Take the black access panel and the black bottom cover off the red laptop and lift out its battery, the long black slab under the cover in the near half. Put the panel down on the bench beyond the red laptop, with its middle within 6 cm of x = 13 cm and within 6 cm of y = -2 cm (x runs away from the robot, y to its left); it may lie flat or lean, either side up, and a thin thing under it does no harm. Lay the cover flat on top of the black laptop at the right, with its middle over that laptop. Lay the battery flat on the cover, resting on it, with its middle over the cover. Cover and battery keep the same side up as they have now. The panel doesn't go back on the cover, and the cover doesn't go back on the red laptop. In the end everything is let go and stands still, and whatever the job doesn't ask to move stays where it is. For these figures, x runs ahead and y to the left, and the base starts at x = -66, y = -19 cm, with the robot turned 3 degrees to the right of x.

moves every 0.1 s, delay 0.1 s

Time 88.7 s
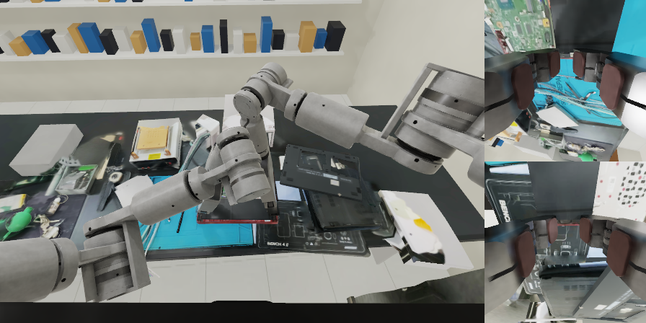C550 R529684354524597499504500600043e578574322 L464683358471593524490522403029e431618301 E500550

R498494500 L501494500
R498498500 L502498500
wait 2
R498500500
R498500500
R498500499
R498500499
R498500500
R498500500
R498500500
R498500500
R497500499
R497496500 L501497500
R497494500 L501494501
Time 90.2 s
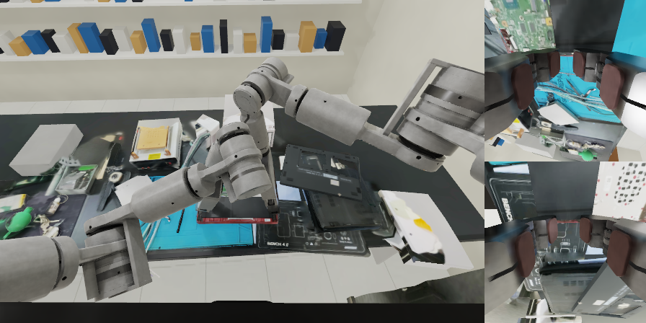C550 R529682354524597499503500600043e578572322 L464680358471593524490522403029e432617301 E500550

R496487500 L500487501
R496481500 L499481500
R496478500 L500478501
R495477500 L500477501e498487512
R495482501 L499481501
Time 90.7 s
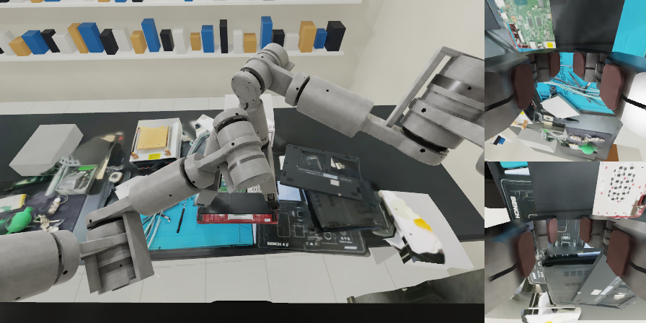C550 R529673354524597499503500600043e577568323 L463672358471593524490521403029e433613304 E500550

R496487501 L500487502
R497493500 L501494501
R498499500 L501498500
R498500500
R498500499
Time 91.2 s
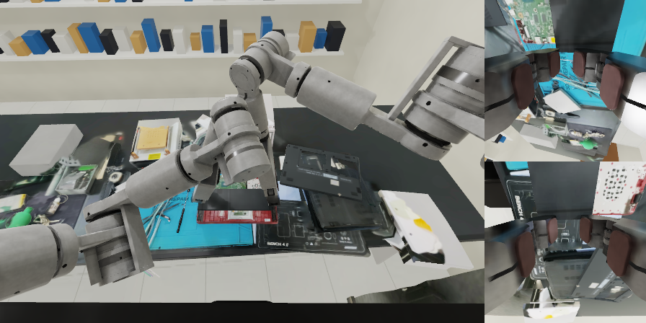C550 R528668354524597499503500600043e576565323 L463667358471593524490522403029e433610306 E500550

R498500499
R498500500
R498500500
R498500500
R498500499
R498500499
R498500500
R498500500
R498500500
R498500500 B503496498
R498500499 B505492496
R498500500 B508488494
R498500500 B510485493
R498500500 B511484492
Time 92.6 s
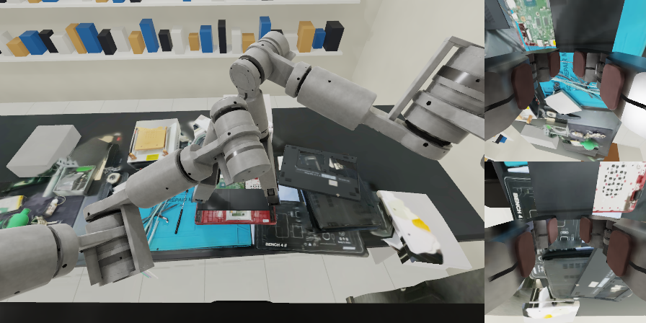C550 R529668355524597499503500600043e577565323 L463667359471593524489522403029e433610306 E500550

R498500500 B511484492
R497500499 B511484492
R498500499 B511484492
B511484492
R498500500 B510483491
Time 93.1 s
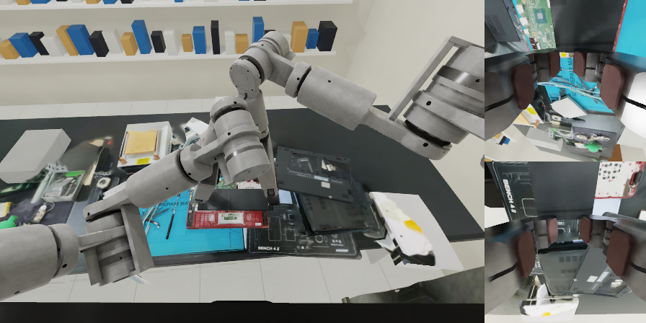C550 R529666350524597499503500600043e577562319 L464664354471593524489522403029e434608302 E500550

R498500500 B510483491
R498500500 B510483492
R498500500 B511484492
R498500500 B511484492
R498500500 B511484492
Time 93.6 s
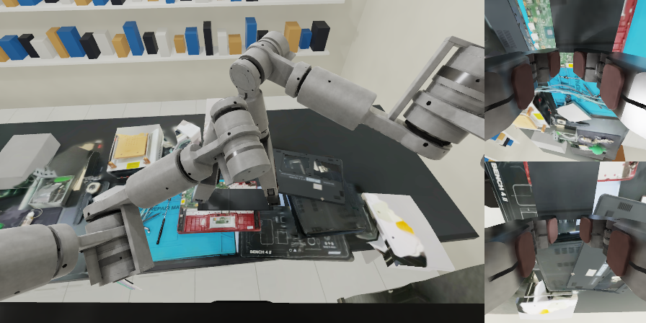C550 R529672350524597499504500600043e578568319 L464670354471593524489522403029e434614302 E500550

R498500499 B511484492
R497500499 B511484492
R498500500 B511484492
B511484491
R498499500 B511484491
